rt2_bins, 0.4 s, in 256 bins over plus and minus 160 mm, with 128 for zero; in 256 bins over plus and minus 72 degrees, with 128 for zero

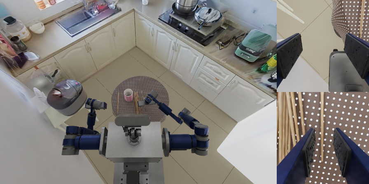R 450 -74 58, 33 5 -94, 15 -99 0, 24. L 373 332 151, 26 0 -97, 1 -100 0, 60. Camera -181 -37 1381, 50 2 -86, 0 -100 -2

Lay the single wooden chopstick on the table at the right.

0 134 123 115 123 153 126 184 128 128 128 128 128 128 77
